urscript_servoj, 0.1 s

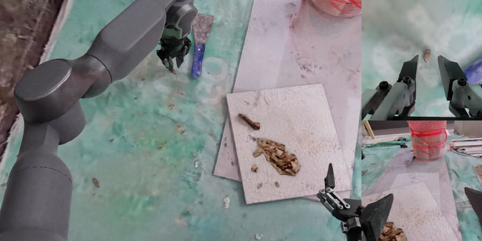R joints -101 76 34 128 13 -12 -1, 417 -216 193, 95 14 -26, 15 -99 0, 88. L joints -4 -69 42 -41 -151 19 -76, 627 243 21, 1 1 -100, 82 -58 0, 25. Camera 93 59 1028, 36 11 -93, 30 -96 0
servoj([-1.7571, 1.3245, 0.5948, 2.2391, 0.2231, -0.2120, -0.0207]) # right
rq_move(0) # right
servoj([-0.0681, -1.2033, 0.7260, -0.7074, -2.6312, 0.3266, -1.3219]) # left
rq_move(184) # left

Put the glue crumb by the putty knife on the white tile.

servoj([-0.0615, -1.2128, 0.7284, -0.6870, -2.6263, 0.3320, -1.3105]) # left
rq_move(186) # left
